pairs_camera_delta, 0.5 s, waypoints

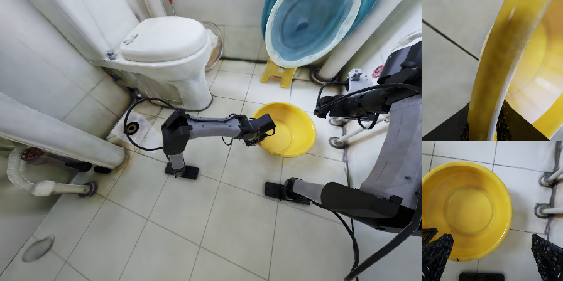R 434 -101 444, 19 -3 98, 97 12 -19, 94. L 248 -10 655, 52 13 84, 77 -49 -40, 17. Camera 709, -12 -43 -89

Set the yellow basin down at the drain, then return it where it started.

R: grip=+1 | L: position x=+17 y=+32 z=+4 rotation rx=-4.1 ry=+6.1 rz=+3.4 grip=-17
